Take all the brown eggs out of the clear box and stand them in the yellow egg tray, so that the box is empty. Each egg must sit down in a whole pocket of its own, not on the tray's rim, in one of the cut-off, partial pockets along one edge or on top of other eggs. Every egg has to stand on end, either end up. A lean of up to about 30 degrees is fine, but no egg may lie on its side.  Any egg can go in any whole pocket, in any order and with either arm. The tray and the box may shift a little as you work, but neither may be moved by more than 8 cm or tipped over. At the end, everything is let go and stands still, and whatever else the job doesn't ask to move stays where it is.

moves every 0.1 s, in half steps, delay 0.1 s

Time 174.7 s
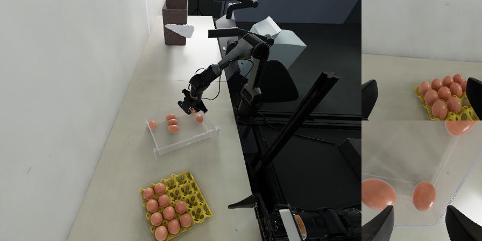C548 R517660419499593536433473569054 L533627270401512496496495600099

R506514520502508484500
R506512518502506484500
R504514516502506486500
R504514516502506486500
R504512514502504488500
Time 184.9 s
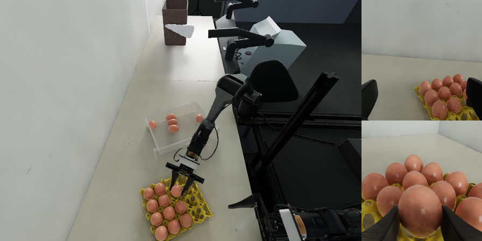C548 R495667306458529414410499544042 L533627270401512496496495600099

R496506492
R498504494
R498502494
R498502494
R498502496
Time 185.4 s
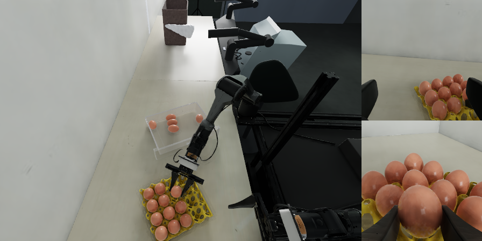C548 R495667306458528414410500544042 L533627270401512496496495600099

R498502496
hold
hold
hold
hold
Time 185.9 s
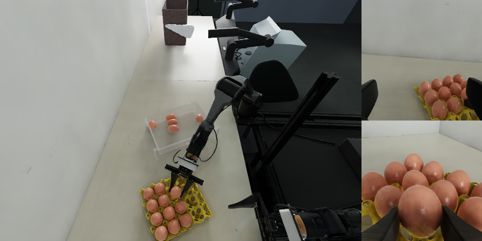C548 R495667305458528414410500543042 L533627270401512496496495600099

R500500500500500500514
R500500500500500500512
R500498500500500500506
R500498502
R504480508502504502500
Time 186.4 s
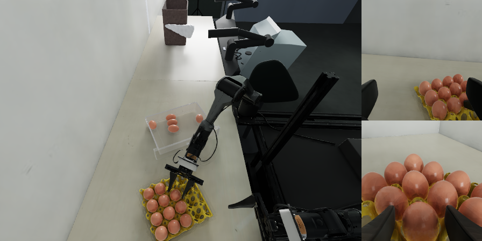C548 R495667305458528414410500543053 L533627270401512496496495600099

R506462514506506502500
R510448530518512500500
R508442542528520498500
R510448554534524496500
R512456560536524492500
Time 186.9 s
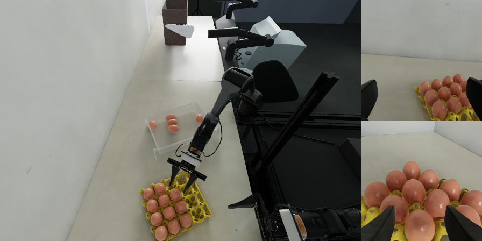C548 R497656311451539422414494551053 L533627270401512496496495600099

R516464564536524488500
R517470568536522484500
R514484550526516488500
R508496532514508492500
R506506516508504496500
